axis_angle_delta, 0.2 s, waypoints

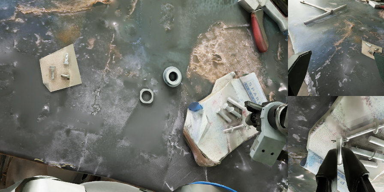R 253 -261 43, 1 -15 -99, 1 99 -15, 7. L 162 341 136, 83 -48 -28, -49 -87 4, 82. Camera 72 245 705, 21 -34 -92, 27 -88 39

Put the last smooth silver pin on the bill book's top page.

right position: -0.1 -0.7 -0.7; rotation: -0.93 0.31 -0.17 2.2; gripper: 0.0
left position: 0.0 0.0 0.0; rotation: -0.28 -0.40 -0.87 0.2; gripper: 8.2
